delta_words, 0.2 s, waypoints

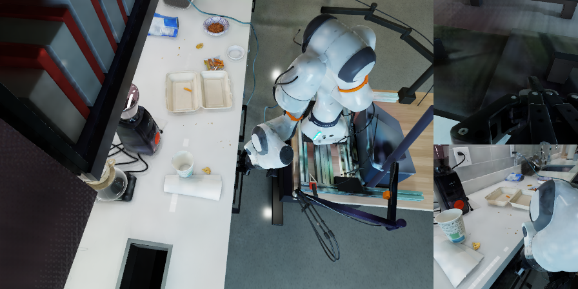R 92 1199 512, -44 85 28, -11 26 -96, 0. Camera 1114, -1 89 45, 100 1 0

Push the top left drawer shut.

R left 19 down 7 tipaway 1 tipleft 1
